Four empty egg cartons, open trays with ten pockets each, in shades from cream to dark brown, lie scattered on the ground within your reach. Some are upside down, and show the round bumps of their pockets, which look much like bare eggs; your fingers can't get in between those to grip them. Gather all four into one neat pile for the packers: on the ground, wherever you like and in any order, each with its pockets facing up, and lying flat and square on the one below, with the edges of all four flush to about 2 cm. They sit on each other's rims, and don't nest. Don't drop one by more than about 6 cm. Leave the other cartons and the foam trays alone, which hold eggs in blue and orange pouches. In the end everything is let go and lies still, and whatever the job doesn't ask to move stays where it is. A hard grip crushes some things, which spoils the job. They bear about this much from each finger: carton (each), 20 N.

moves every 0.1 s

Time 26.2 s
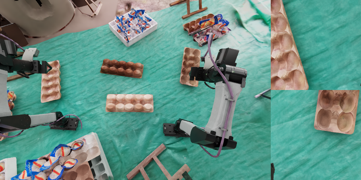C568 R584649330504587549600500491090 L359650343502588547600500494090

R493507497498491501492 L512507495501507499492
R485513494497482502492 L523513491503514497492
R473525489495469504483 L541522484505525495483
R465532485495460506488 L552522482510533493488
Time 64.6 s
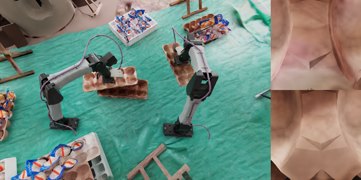C568 R572691376494598520596500527028 L458689340518598504509502400028

R471473485501487502500 L558505479497521501500
R472474485501488502500 L542509480496516502500
R473474485501488501500 L531513482496511502500
R476474487502489501500 L516515484496507502500
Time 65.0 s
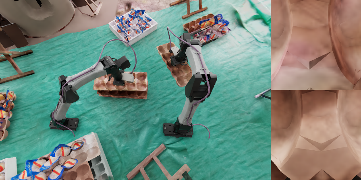C568 R565688373492598518593501537028 L473694337518598500494501400028

R478474488502490502500 L509515486497504501500
R484476491502492502500 L505509489497503500500
R488479493502494502500 L504506491498503499500
R492480496503496502500 L505500492499503498500
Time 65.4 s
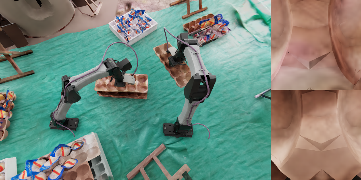C568 R561686371491598517590501543028 L473698336516599499493500400028

R494480497503497502500 L505500491498502498500
R494480498504498502500 L505496491498502498500
R494480498504498502500 L505495491498502498500
R494480498504498502500 L504495491498502498500
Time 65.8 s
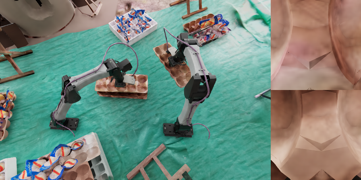C568 R561686370491598516590501543028 L474699336516599498493500400028

R494481498504498502500 L504495492
R495483499503498501500 L503495494
R497488499 L501495497
R499496500 L500495499
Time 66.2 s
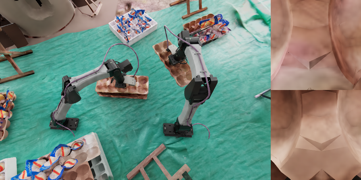C568 R559680370489597520589501545028 L475699334517598497491498400028

R500502499 L499496500
R500504499 L499496500
R500503500 L499496501
R500503501 L499496501
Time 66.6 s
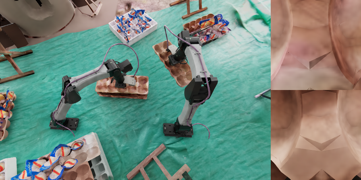C568 R559680370489597520589501545028 L475699334517598496491498400028

R500503501 L499496501
R500503501 L500496501
R500503501 L500496501
R500503501 L500496501
R500503501 L500496501
R501503501 L501496501
R501503501 L501496501
R501503501 L501497501
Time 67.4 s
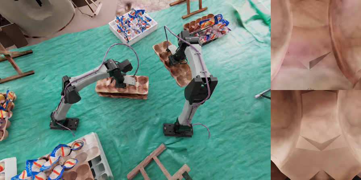C568 R559680370489597520589501545028 L475698334517598496491498400028

R501503501
R501503501
R501503501
R501502501
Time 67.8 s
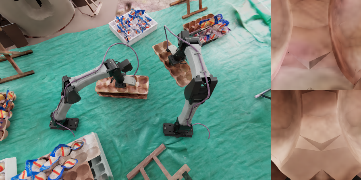C568 R559681370489598519589501545028 L475698334517598497491498400028

hold
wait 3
R494499497501498500500 L499507500
R487499495501495500500 L499513499
R477499490500492500500 L499516499
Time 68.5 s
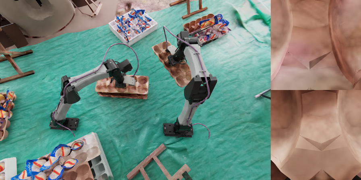C568 R557682370489598518588501547028 L474698334517598497491498400028

R469497486500489500500 L500518500
R465494483501487500500 L501514502501500500522
R464491481502486501500 L501510502501500500522
R464488480503486501500 L501487502501500500516
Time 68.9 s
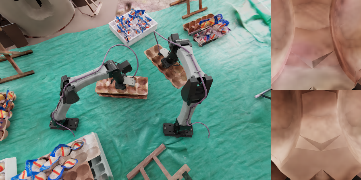C568 R546684366487598514581502558028 L474700334518598497491499400050

R464485481504486502500 L499466501
R464486482504486502500 L487455502500495501500
R464487482503486502500 L473464501498491504500
R464489481502486502500 L449490496493484510505
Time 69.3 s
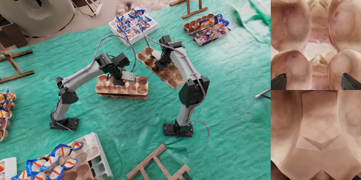C568 R535682362485598513572501569028 L474682334524597501493503400053

R464489480502486502500 L437494500493478510505
R463488480502486503500 L426495505495471507505
R463487481502487503500 L424494510498466504500
R464487481502487503500 L423499512500464503500
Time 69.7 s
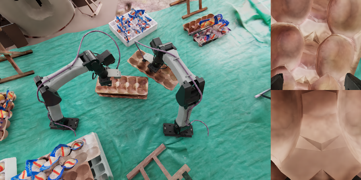C568 R524682357483598512563501578028 L453678333517599500515497401058

R464486481503486503500 L425503515501463502500
R464486482502486503500 L426507516500462502506
R464487482502486502500 L425508515500462502506
R464489482501486502500 L424507515500462503506
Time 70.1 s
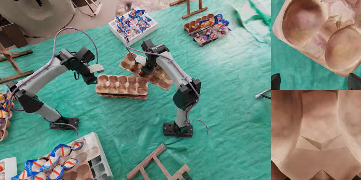C568 R512679353480597512551500586028 L428675337516599506550497413063

R464494481499486501500 L423507513499463503500
R465499480498486500500 L426507511499465503500
R465500480497486500500 L428509509498467504500
R466499480497486500500 L436510507497471504500
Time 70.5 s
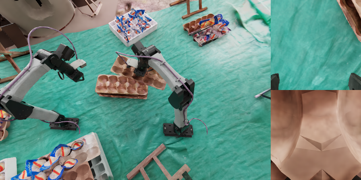C568 R498678348478597510536499593028 L401673341513598513580498440066

R466498480498486500500 L442510505496474504500
R467498479498486500500 L458512502495481504500
R467499478498486500500 L472513499495487504500
R466499478497487500500 L486513497495493503500
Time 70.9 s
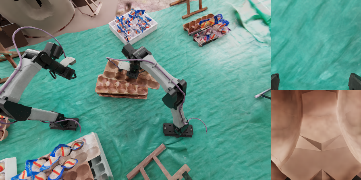C568 R486677344476597508522498598028 L389672343509598516590499456066

R466500479497487500500 L492513497495496503500
R467504479497489499500 L493512497496497503500
R469508478497491499500 L494512497496497503500
R475514479496493498500 L494512497496497502500
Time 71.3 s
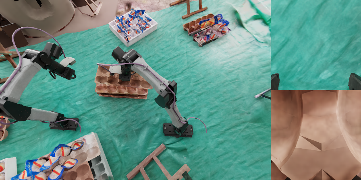C568 R474678339475597505511498599028 L389672342509598515590499457066

R479517482497495498500 L494513498496497502500
R486518488497498499500 L495511499496497502500
R490518492 L497507501498498502500
R495516495 L499505502
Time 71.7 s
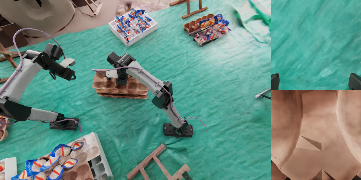C568 R470684335478597501506500600028 L387674341507599513591499459066

R497511497 L499505502
R497502498 L500504502
R496495498501501503500 L500503501
R497493497 L501502501
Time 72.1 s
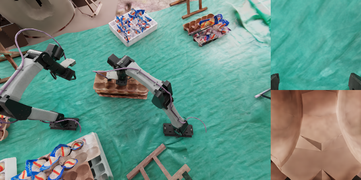C568 R469688336478598501507500600028 L387675342506599512591499459066

R499493497
R500493496
R500491496
R499489497
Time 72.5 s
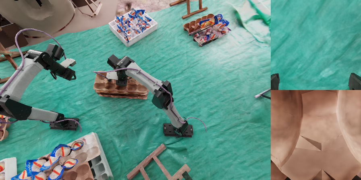C568 R469688335478598501507501600028 L387675342506599512591499459066

R499490498
R499494499
hold
hold
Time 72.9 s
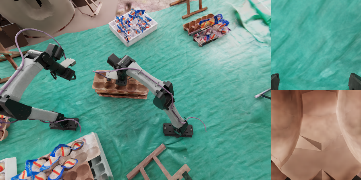C568 R469686335476597502507500600028 L387675342506599512591499459066

R500502500
R500502500
R500502500
R500502500
R500502500
R500502500
R500502500
hold
hold
R500502501
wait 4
R499508501
R499514501
R499517501
R500516500
R499507501501499501522
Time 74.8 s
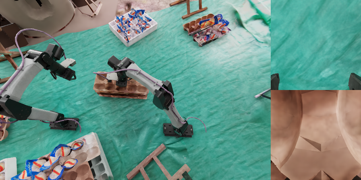C568 R469690334477597500507501600032 L387675342506599512591499459066

R499502501501499501522
R499502502501499501514
R501502502
R502503501
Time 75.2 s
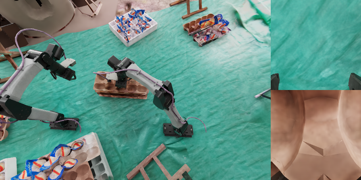C568 R468690335475597501507501600050 L387675342506599512591499459066

R503503501
R503479500
R504456500
R514442499502500501508
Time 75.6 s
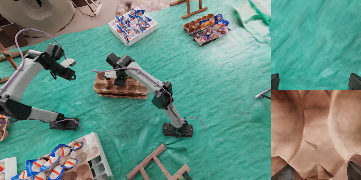C568 R466681337471596505507497600051 L387675342506599512591499459066

R530446494501500500508
R555464486498500495517
R565463491499500496513
R576463493501500499507
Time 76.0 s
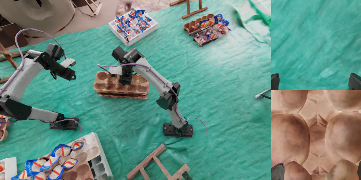C568 R480670335474596504507498600070 L387675342506599512591499459066

R579463494503499501500
R582472493502498500500
R578478495501497500500
R575487496500497500500
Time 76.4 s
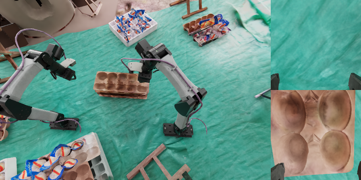C568 R507661334474596507510496599070 L387675342506599512591499459066

R574493493499496500500
R566495490500496500500
R558494489501495501500
R538495489501495501500
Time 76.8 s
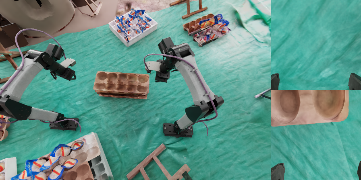C568 R529660334475596508512495599070 L387675342506599512591499459066

R524497491500495501500
R510499492499496501500
R503499493498496501500
R501498492
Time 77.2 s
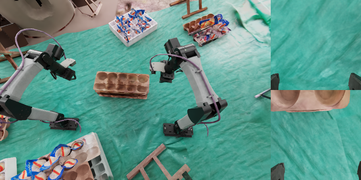C568 R533660333474596508508494599070 L387675342506599512591499459066

R501497493
R501497493
R502497494
R502497494
